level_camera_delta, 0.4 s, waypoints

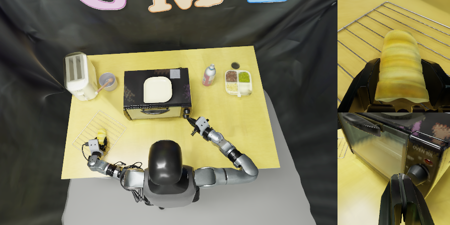R 93 970 308, -71 27 65, 68 1 74, 0. L -401 1130 245, -3 45 89, 100 -2 4, 49. Camera 1149, -1 94 34, 100 1 0

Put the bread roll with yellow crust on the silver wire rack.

R500500500500500500500 L499500500500499500523
